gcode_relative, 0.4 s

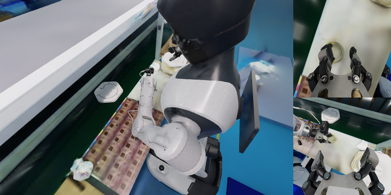R 258 -440 281, 77 33 -54, 39 -92 -1, 120. L 334 -283 75, 23 -63 -74, -94 -34 0, 50. Camera 48 363 845, 26 -52 -81, -89 -45 0

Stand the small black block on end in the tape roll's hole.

T2 G91 G1 X0.6 Y0.1 Z-0.6 A0.0 B0.0 C0.0 S50.0
